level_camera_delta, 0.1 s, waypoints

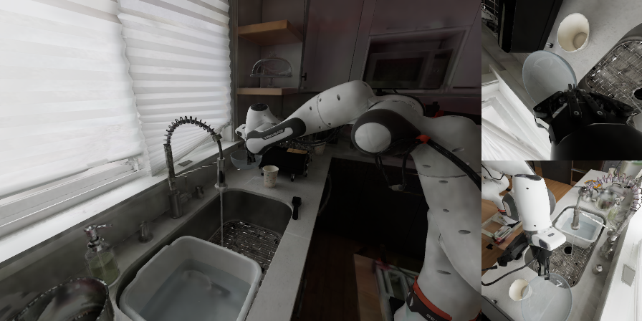R 44 379 950, -8 87 48, 11 49 -87, 5. Camera 548, 0 36 93, 100 0 0

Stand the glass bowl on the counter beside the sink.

R488589519500501501495
